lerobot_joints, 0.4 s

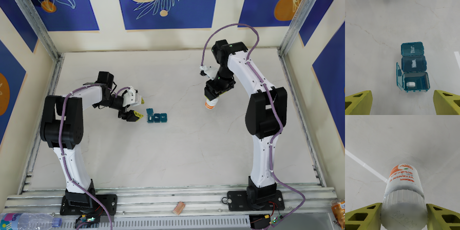R joints 14 121 111 -79 -9 -22, 394 -184 121, -2 16 -99, 58 -80 -14, 40. L joints -7 114 71 -34 55 80, 368 120 74, 3 -82 -57, -100 1 -7, 58. Camera -178 -11 956, 50 0 -86, -2 -100 -2
{"right_j1.pos": 14.2, "right_j2.pos": 120.6, "right_j3.pos": 110.9, "right_j4.pos": -79.1, "right_j5.pos": -8.9, "right_j6.pos": -21.5, "right_grip.pos": 43, "left_j1.pos": -6.7, "left_j2.pos": 113.5, "left_j3.pos": 71.3, "left_j4.pos": -34.4, "left_j5.pos": 54.8, "left_j6.pos": 79.9, "left_grip.pos": 63}

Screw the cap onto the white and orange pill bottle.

{"right_j1.pos": 14.3, "right_j2.pos": 121.0, "right_j3.pos": 105.2, "right_j4.pos": -75.4, "right_j5.pos": -0.3, "right_j6.pos": -23.9, "right_grip.pos": 0, "left_j1.pos": -5.1, "left_j2.pos": 114.1, "left_j3.pos": 71.6, "left_j4.pos": -38.8, "left_j5.pos": 55.5, "left_j6.pos": 79.7, "left_grip.pos": 62}
